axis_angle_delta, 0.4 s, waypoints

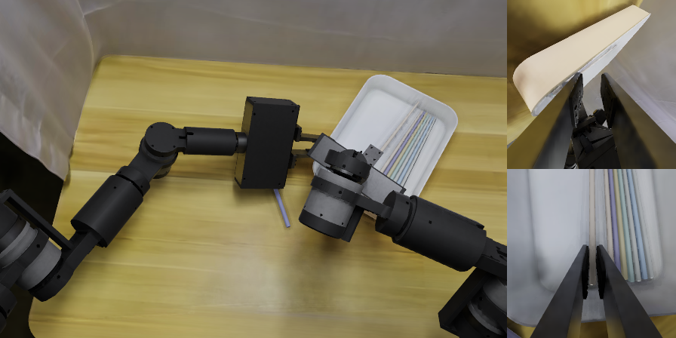R 467 -162 34, 36 -25 -90, -57 -82 0, 7. L 512 -90 63, 19 -93 -32, 70 -10 71, 18. Camera 91 14 857, 42 3 -91, 7 -100 0

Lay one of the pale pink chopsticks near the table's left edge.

right position: 0.0 -0.1 2.2; rotation: 0.33 -0.26 0.91 0.5; gripper: 0.3
left position: 0.0 0.2 -0.3; rotation: 0.94 -0.34 -0.05 0.4; gripper: 1.8
